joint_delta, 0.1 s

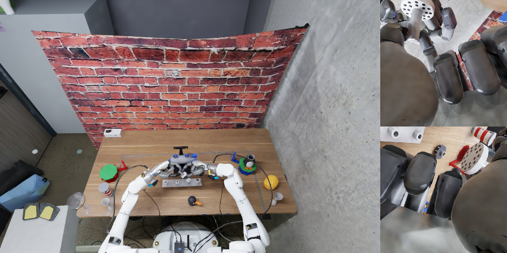R joints -41 -31 -12 -118 0 -34 59, 473 -12 253, -47 70 -53, -85 -22 47, 55, tips -73 -131 230, -67 -199 231, -30 -140 134, -6 -137 140, 10 -146 127. L joints 51 27 12 -96 -8 -24 -34, 479 19 278, -30 -91 -28, 95 -31 2, 10, tips -54 160 214, -54 179 215, -28 154 120, -7 157 116, 12 162 110. Camera -71 -41 1339, 65 0 -76, -2 -100 -1

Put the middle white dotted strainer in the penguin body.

R522490515520510505519503t500500500i500500500m500500500l500500500 L500500500500500500500490i500500500m500500500
